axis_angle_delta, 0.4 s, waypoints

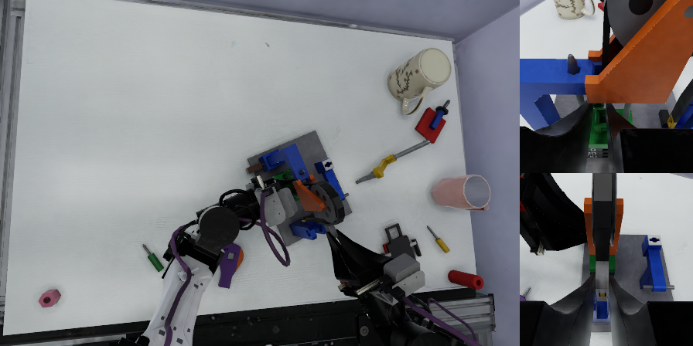R 244 -60 195, 90 38 -21, 39 -92 1, 12. L 343 -5 136, 39 -92 2, -92 -39 -1, 12. Camera 297 199 700, 12 -23 -97, -2 -97 23

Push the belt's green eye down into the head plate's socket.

right position: 0.7 0.2 0.7; rotation: 0.72 -0.01 -0.69 0.6; gripper: 0.0
left position: -0.3 -0.1 -1.9; rotation: -0.72 -0.24 -0.65 0.1; gripper: 0.8
